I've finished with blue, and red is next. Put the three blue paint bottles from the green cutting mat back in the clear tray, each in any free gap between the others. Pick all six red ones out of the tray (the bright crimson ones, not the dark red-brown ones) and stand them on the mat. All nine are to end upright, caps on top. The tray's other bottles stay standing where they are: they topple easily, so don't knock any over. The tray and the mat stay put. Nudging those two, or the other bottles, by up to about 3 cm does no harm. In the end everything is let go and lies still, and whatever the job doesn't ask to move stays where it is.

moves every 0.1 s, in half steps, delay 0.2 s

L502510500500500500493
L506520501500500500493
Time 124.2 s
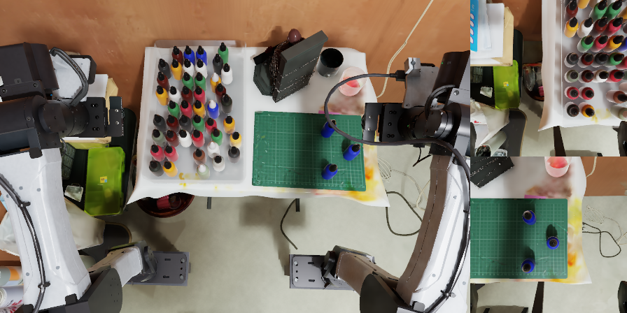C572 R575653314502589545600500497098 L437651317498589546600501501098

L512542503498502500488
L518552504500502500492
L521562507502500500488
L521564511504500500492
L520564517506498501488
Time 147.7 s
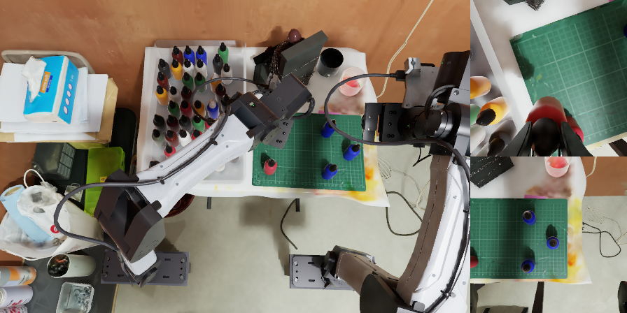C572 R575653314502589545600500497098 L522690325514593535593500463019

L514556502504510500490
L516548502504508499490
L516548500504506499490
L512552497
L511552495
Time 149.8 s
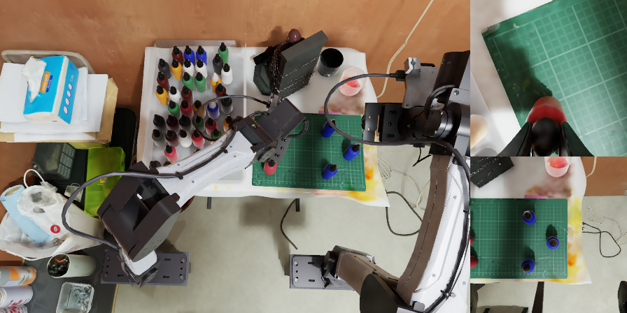C572 R575653314502589545600500497098 L524707325518591538591499458020

L499510496
L498504498
hold
hold
hold
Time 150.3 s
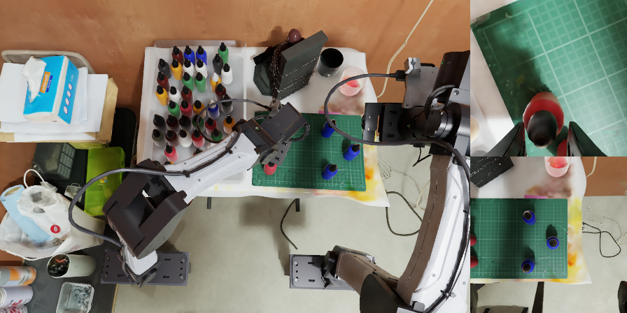C572 R575653314502589545600500497098 L525711324517592536590500457031

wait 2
L500482500
L500466500
L498424502500494500500
L499384506502490498500
L482378512502482498500
L458392513502478500500
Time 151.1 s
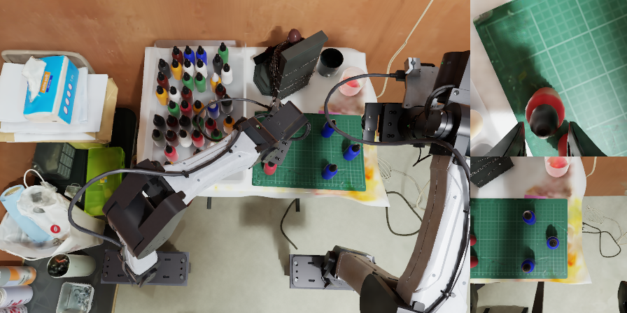C572 R575653314502589545600500497098 L525707324515593535591501458031

L423430517500476504500
L406456527500476504500
L394468539502474502500
L396476540502476502500
L403480536502480502500
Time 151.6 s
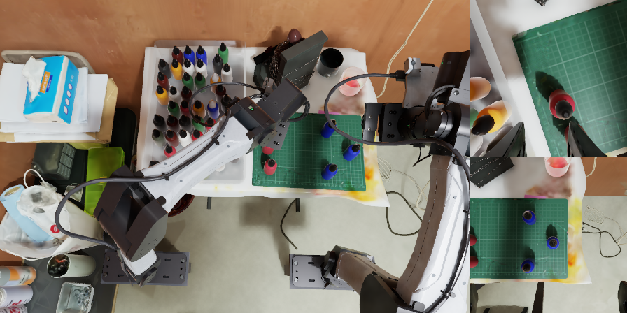C572 R575653314502589545600500497098 L521694327513592536594500466031

L407480535502482500500
L409480535504482500500
L411480535504484499500
L415482536504484497500
L417486538504486497500
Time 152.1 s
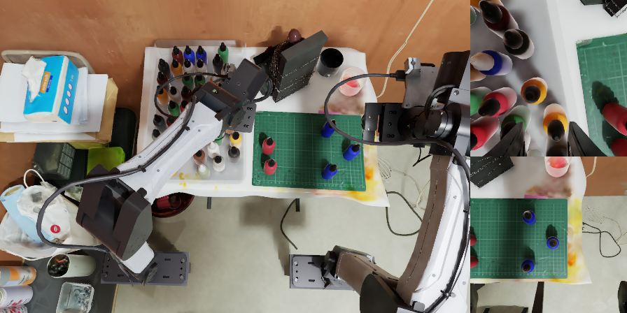C572 R575653314502589545600500497098 L500694336505593537598502483031

L421490539504486497500
L423492539506486497500
L431494534506488497500
L438496531506490497500
L452496526504492497500
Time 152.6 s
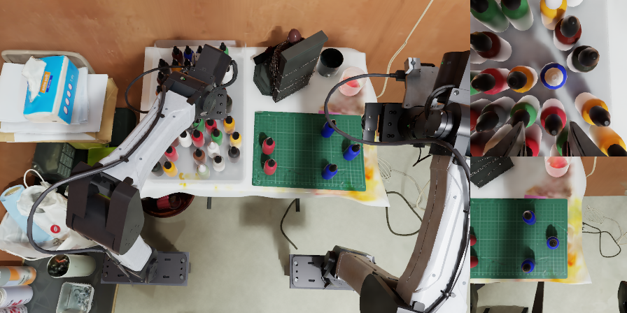C572 R575653314502589545600500497098 L485696343500593537600502494031

L461496523504494497500
L467498522504494497500
L467504520502494496500
L476504515
L478508513
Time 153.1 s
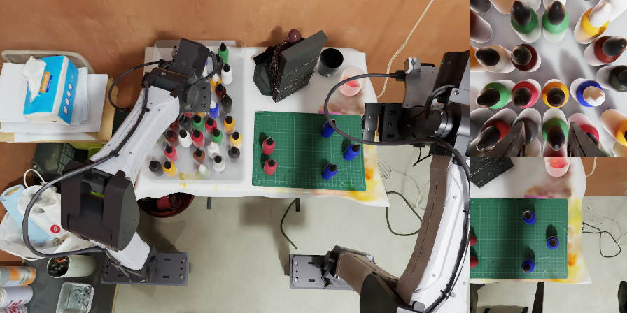C572 R575653314502589545600500497098 L475697348498592539600502501031

L480510512500498498500
L478510511
L481508510500496500500
L485508508
L485510508502496500500
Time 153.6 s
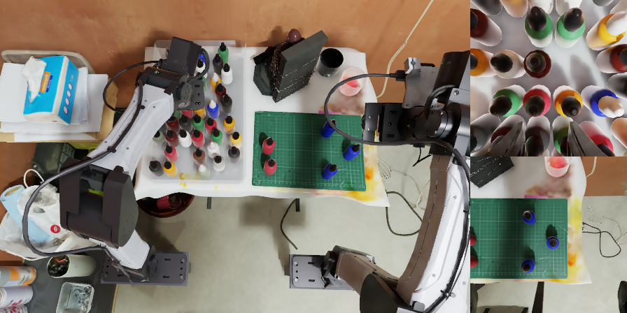C572 R575653314502589545600500497098 L471698350498592539600501503031

L483512510
L481512510
L483506510
L487502508
L489500507
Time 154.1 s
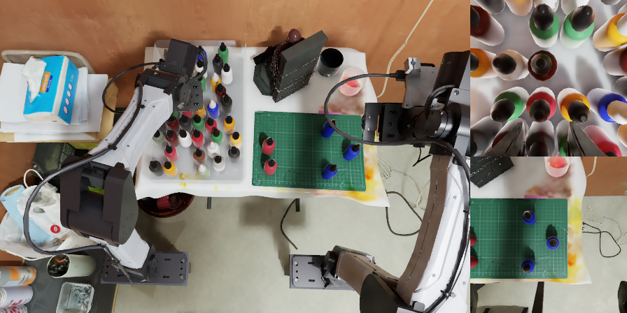C572 R575653314502589545600500497098 L470701350497592538600501505031

L489500505
L487500504
L487500504
L490500503
L496500501
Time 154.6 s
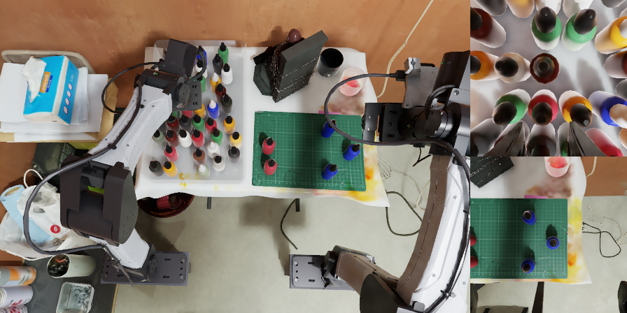C572 R575653314502589545600500497098 L470701351497592539600501505031

hold
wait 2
L500520500
L500540500
L500556500
L501558504
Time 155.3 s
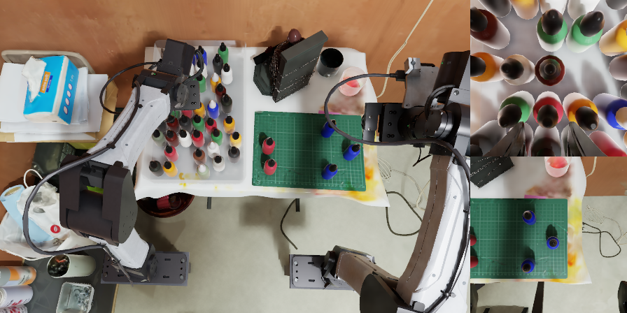C572 R575653314502589545600500497098 L469702351497592539600501505031

L503532510
L502508514506498497500
L502492514506498497500
L503492510
L501494506
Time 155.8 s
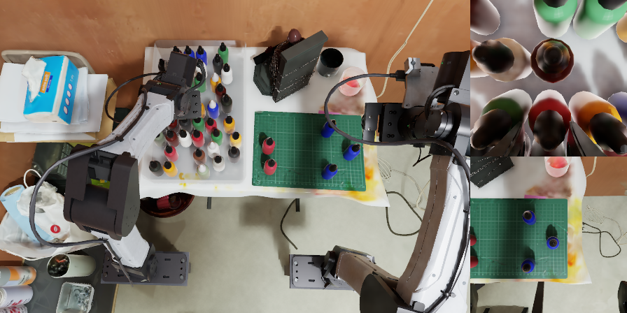C572 R575653314502589545600500497098 L468711350496593538600502505031

L501494504
L501494504
L502494502
L502494502502500498470
L502494502502500498470
L500496502502498500482
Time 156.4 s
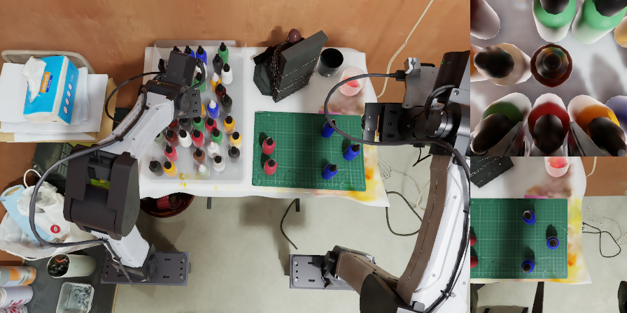C572 R575653314502589545600500497098 L468711351497592538600501505031

L500496502502498500482
L500496502502500500482
L500474502
L500452502
L500412502
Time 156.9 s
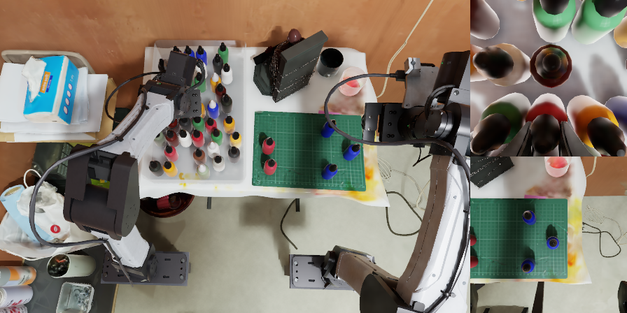C572 R575653314502589545600500497098 L469711351497592538600501506020

L500382500
L497380494
L496394483
L493432473492500503490
L492458471490500503490
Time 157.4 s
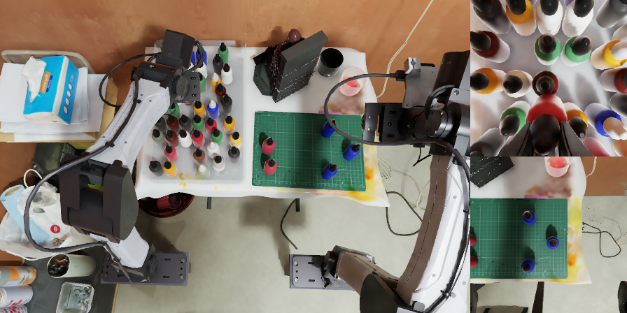C572 R575653314502589545600500497098 L470697355498591542600500506020

L493476473492500503490
L494480479494500501490
L496482485
L497480492
L497482494
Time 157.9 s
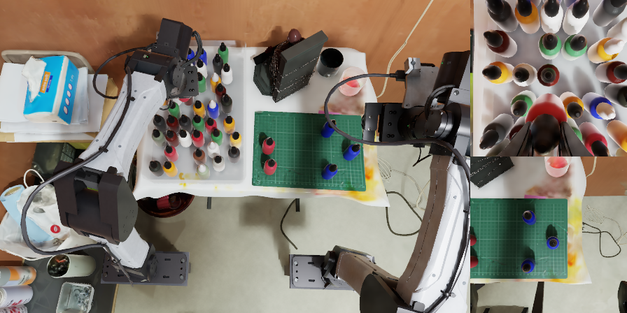C572 R575653314502589545600500497098 L469688353497592539600501506020

L499484494
L499484494
L499484494
L499484496
L500486496
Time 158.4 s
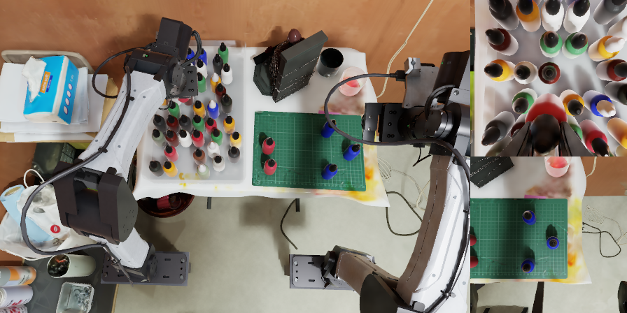C572 R575653314502589545600500497098 L469688352497592538600501506020

L500490498
hold
hold
hold
hold
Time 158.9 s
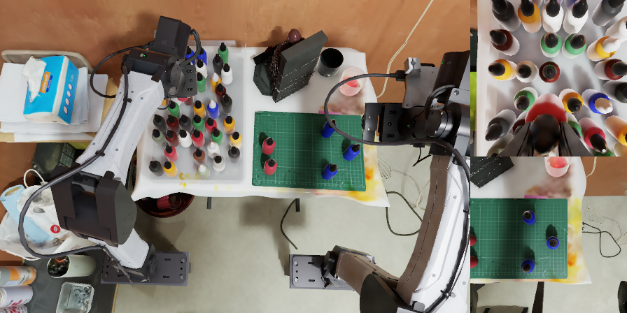C572 R575653314502589545600500497098 L469686351497592539600500506020

L508498499
L516492498500504500490
L539486491500508500490
L560484485500512500490
L583492478498516502490
L590498477498516502490
L588506476498514504490
L583512478498512504490
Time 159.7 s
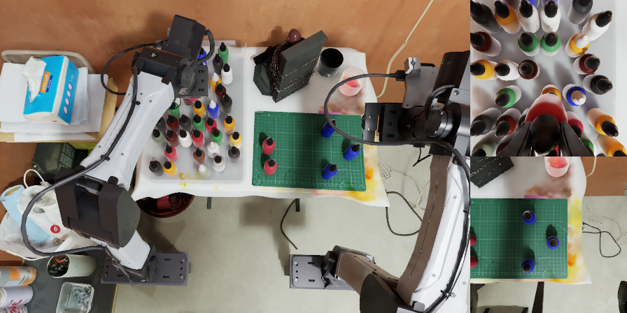C572 R575653314502589545600500497098 L478682350501592540600499499020

L581518480495512505490
L583522484495512507490
L583526484495512507490
L583528482495512507490
L581532482495512507490
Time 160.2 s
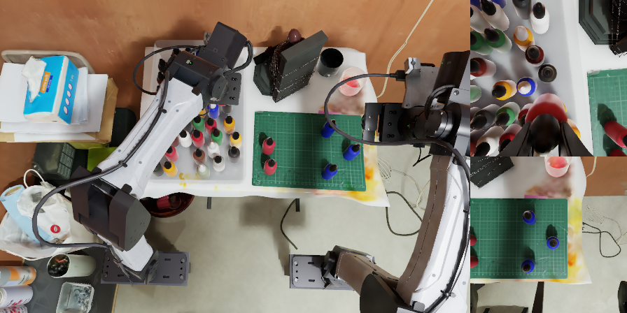C572 R575653314502589545600500497098 L496680345507591541599498488020

L579534483497512508490
L579546483497512508490
L577554483497512510490
L576560487499512508490
L573564493501512506490
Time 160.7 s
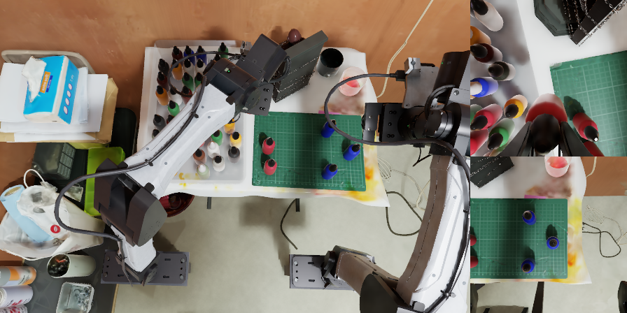C572 R575653314502589545600500497098 L513682340511592538597498477020

L557572499501512504490
L542580503501512504490
L524588503501510506490
L516588502499510506490
L516580502499512506490
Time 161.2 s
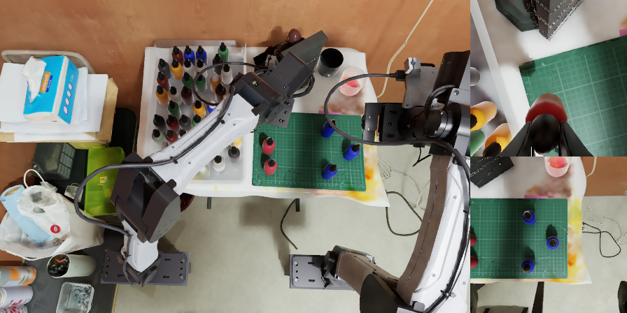C572 R575653314502589545600500497098 L523690338513592538595498470020

L518572502501512504490
L516570502500510504490
L514570498500508504490
L512560497498506504490
L511558495497506506490
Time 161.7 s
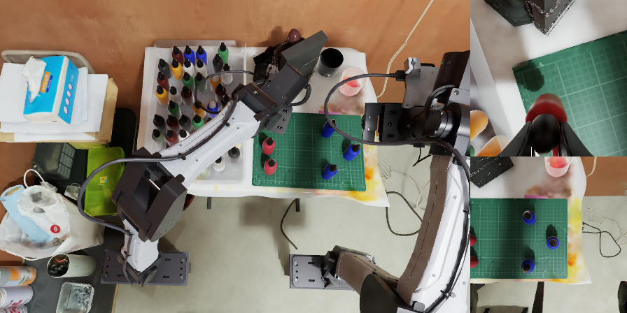C572 R575653314502589545600500497098 L524699338514591538594499467020

L511558495497506506490
L509560493497506506490
L507558493497506508490
L507558493497506508490
L507556493497506506490
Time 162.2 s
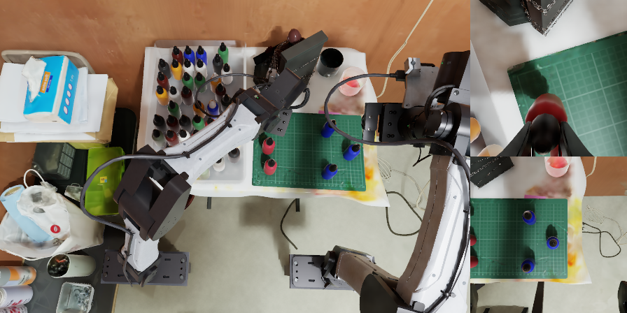C572 R575653314502589545600500497098 L524703339515591539594499467020

L505558491495506507490
L505554491495506507490
L505548491495506507490
L505544491497504506490
L503542490495504505490
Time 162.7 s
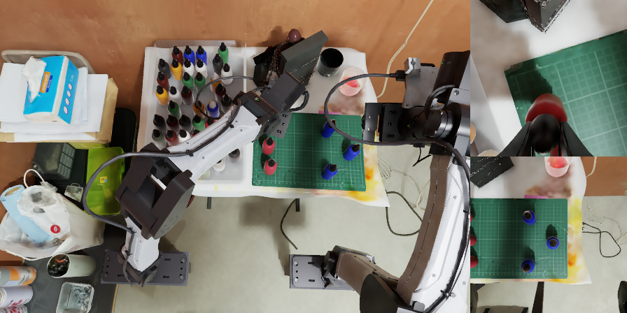C572 R575653314502589545600500497098 L524706339515591539594499466020

L503542488495504507514
L503540488495504507512
L503536490495504505510
L499526492497504506500
L498512498
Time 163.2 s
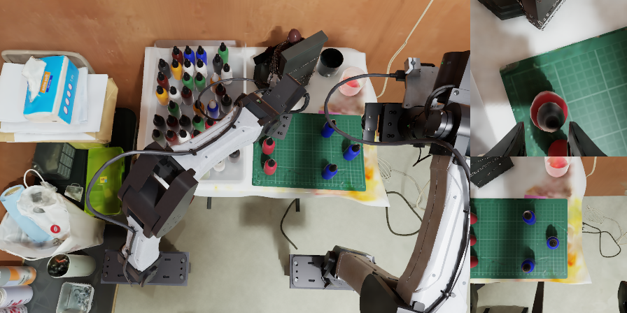C572 R575653314502589545600500497098 L525709338514592538594499466031

hold
hold
hold
hold
hold
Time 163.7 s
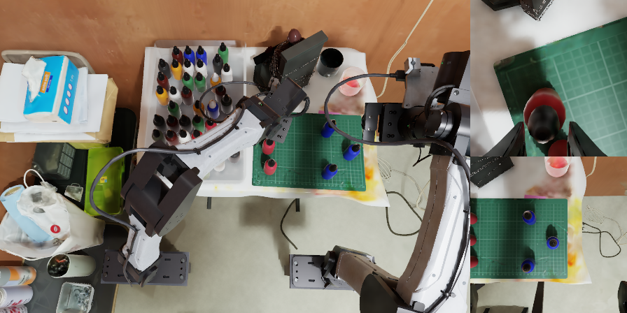C572 R575653314502589545600500497098 L525711337514592537593501464031

R500510502500498500493 L498482500
R502520502498496500493 L498466500
R503538506496494500488 L498436500500496500500
R505544509498492500491 L498408502502492498500
R505544511500490500500 L496398501502490498500
R504552515502486500492 L475400493502484500500
R504560517502484500492 L454402484502478500500
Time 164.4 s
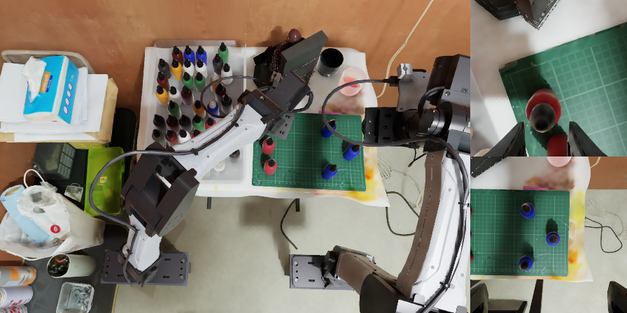C572 R576660315501592540600500499084 L526705338513592537593501465031

R504570519502482500488 L426416477502476500500
R505574523502482500492 L410420477504476499500
R505572527504480499489 L402432478504476497500
R507572527504480499492 L392448481502474498500
R507568527502480500488 L393458483502474500500
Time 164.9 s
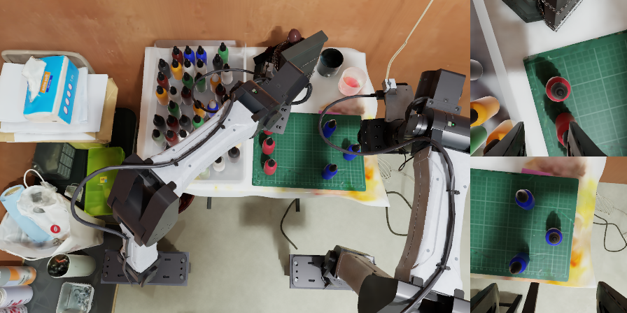C572 R577674315497594535600501506069 L521693336510592538596501471031

R507568527500482500492 L398460481502476498500
R505556525500484500488 L402456480504478499500
R504548521502486500492 L402454480504478499500
R502538516502490500488 L402454480504478499500
R503538512502490502492 L400458478504478499500
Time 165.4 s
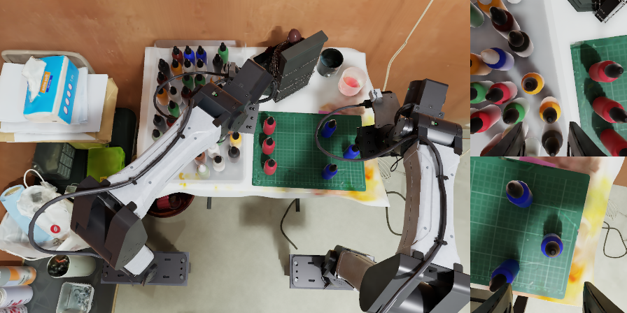C572 R578689318494594533599500516048 L501686332505591540599502484031

R501538510500490502488 L398462475502478500500
R501540510498490504492 L400462474502478500500
R499540510498492504500 L402464474502480500500
R499540508498492504500 L403466472502482500500
R500532504498492504500 L403466470502482500500
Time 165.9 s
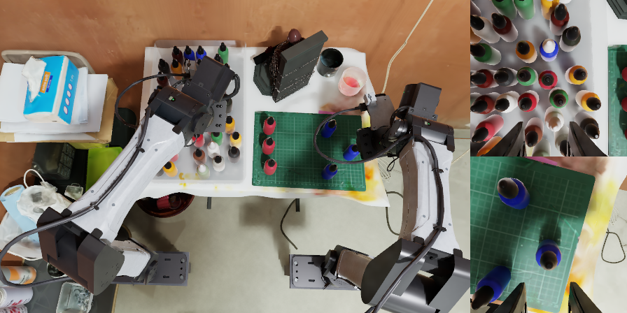C572 R579696320494595532598499521031 L484680330500590543600501498031

R500526504500494502500 L405466468502484500500
R498518504 L409466467502484500500
R496514501 L411470467500486500500
R496510500 L414470465500486498500
R494508497 L416472465498486498500
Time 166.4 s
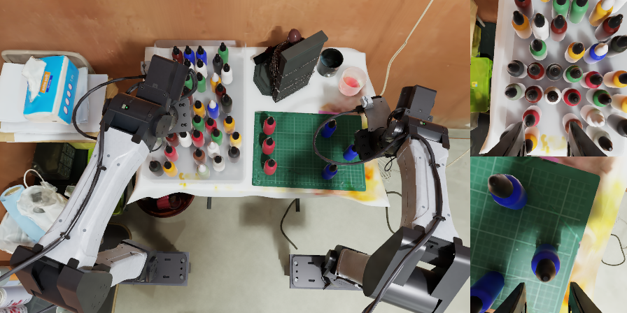C572 R579700321493595531597499524031 L467675328494589545599501510031

R494510497498498504500 L416472463498486498500
R495510495496498503500 L420470466500488498500
R494508497496498503500 L420466466502488498500
R496506498 L423460468504490497500
R496502498 L425456471504490497500
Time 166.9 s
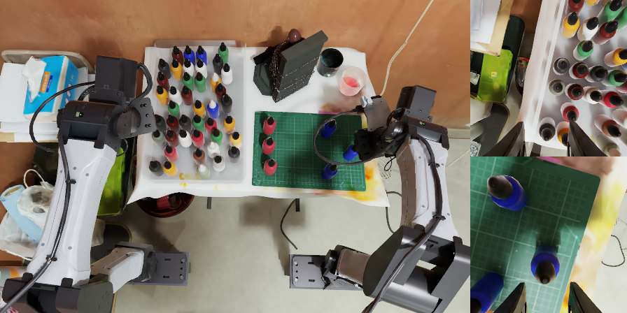C572 R579700321493595532597499524031 L449671324488590543597502523031

R496500498 L427454473506490497500
L439456474506492499500
L449462476506494499500
L462464479506498499500
L468468482506498497500
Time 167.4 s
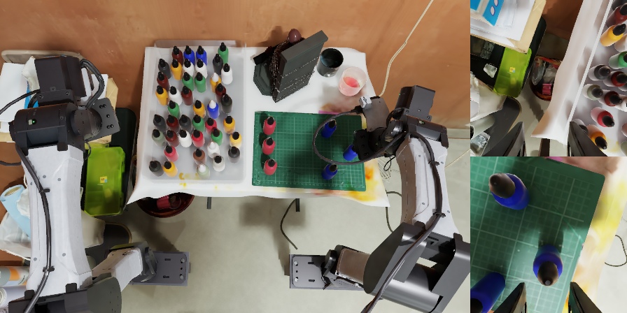C572 R579701321492595531597501525031 L430666320482589541594503535031

L472470484506498497500
L475472487506498497500
L485476490506498497500
L487478492
L487478492504498497500
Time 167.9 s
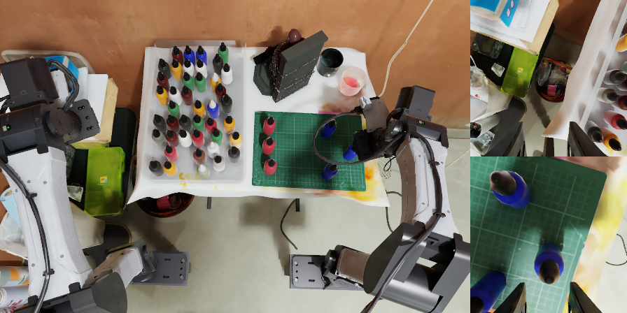C572 R579701321491595530597501525031 L423663317481589541592502538031

L483478492
L489478493
L491480491504498499500
L489480493506498499500
L487478492506496499500
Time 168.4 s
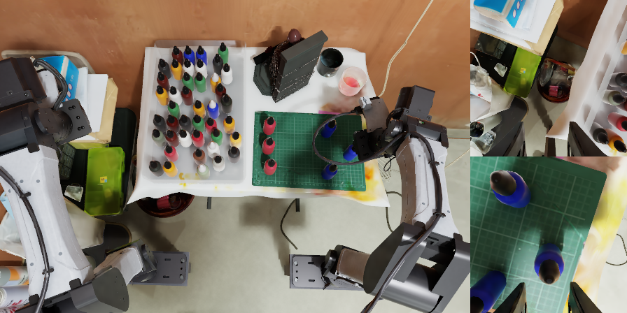C572 R579701321491595530597501525031 L420662317480589541592502539031

L489480493506498499500
L497480496506500499500
L500482496506500497500
L500482496506500497500
L500482496506500497500
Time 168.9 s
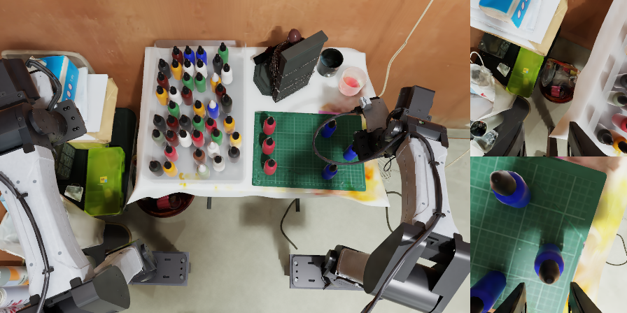C572 R579701321491595530597501525031 L418662316479589541591503540031

L500482496
L502484498
L502490496
L502494496
L500496496
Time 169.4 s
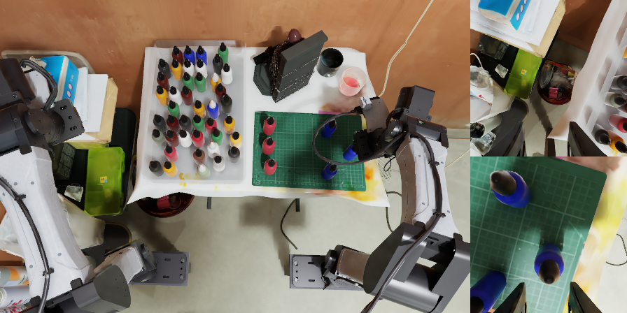C572 R579701321491595530597501525031 L417660316480588542591501541031

L500496498
L500496498
hold
hold
hold
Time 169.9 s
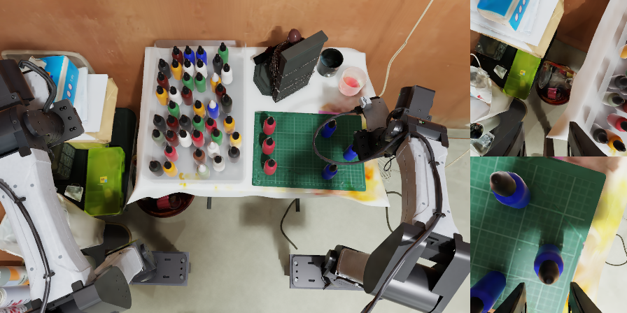C572 R579701321491595530597501525031 L418660316481588543592500540031

hold
R502520500
R502540500
R502560500
R499572496
R500550498
R502526502
R501508504
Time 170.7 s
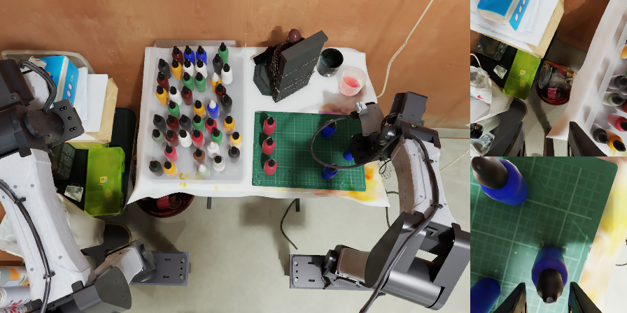C572 R579709321491595529597502525031 L418660316481588543592500540031

R500508500
R499508496
R499510494
R499508492
R499506494
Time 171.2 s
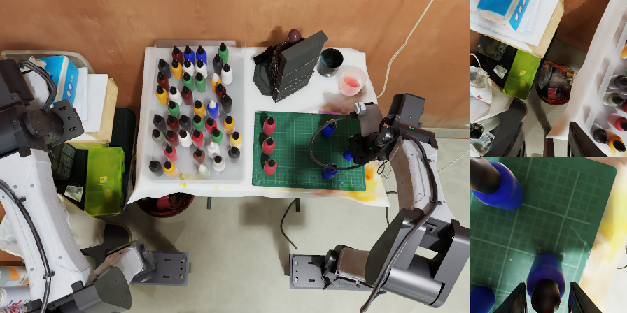C572 R579710322492595531597500525031 L418660316481588543592500540031

R500502498500500500470
R500500498502500500470
R500498500502500500482
R500498500502500500482
R500500500500500500482
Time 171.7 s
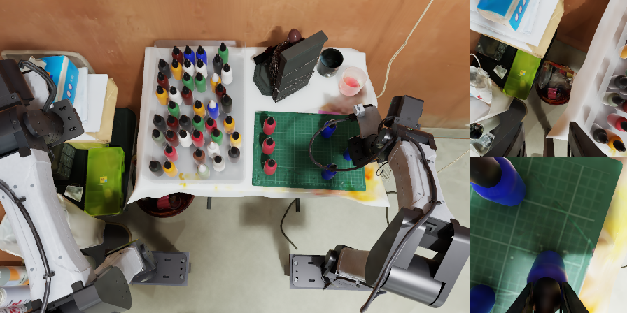C572 R579711321491595530597501525020 L418660316481588543592500540031

R500482500
R500464498
R500440500
R502416502
R503418504
R500434498
R497460492
R497472492
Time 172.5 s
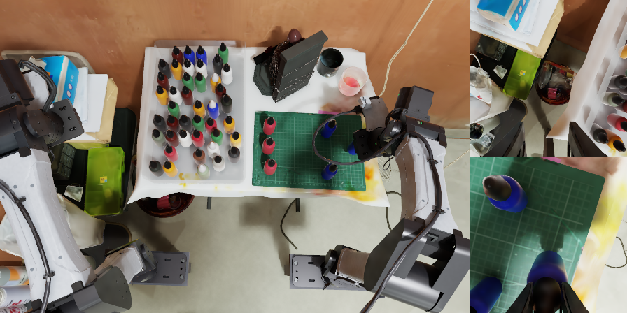C572 R579702322492595531597500525020 L418660316481588543592500540031

R499476496
R500478500
R500478504
R501478506
R501480506
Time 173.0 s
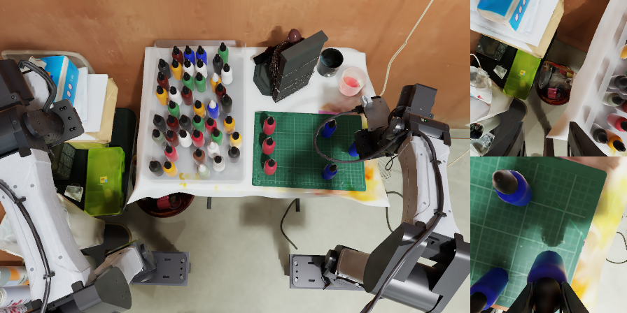C572 R579700320491595529597502525020 L418660316481588543592500540031

R500488502
R500494500
R500500498
R500500500
hold
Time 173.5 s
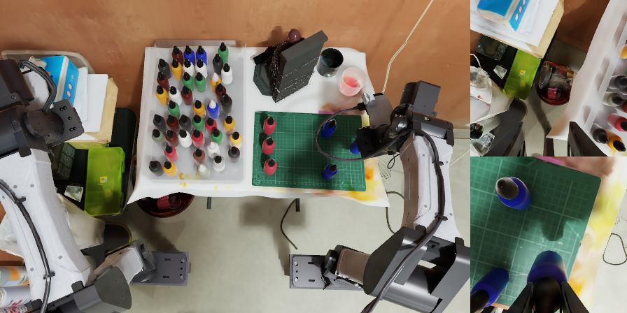C572 R579697321491595530597501525020 L418660316481588543592500540031

hold
R490498501502496500490
R480496500
R456490497502488500490
R434486494500484500490
R417484488498480502490
R413486485496480501490
R415484484496482501490
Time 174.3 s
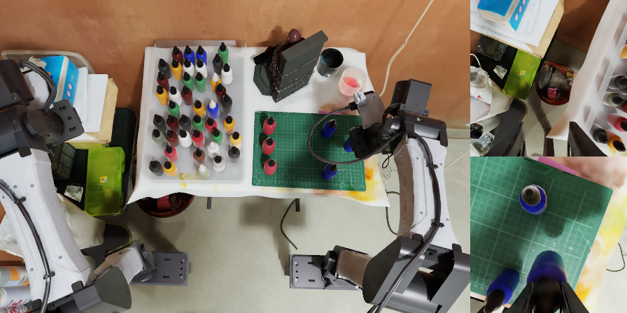C572 R572695321489594531595500532020 L418660316481588543592500540031

R417482486496484500490
R421480488498486498490
R421480488498486498490
R423482489498486498490
R423482489498486498490
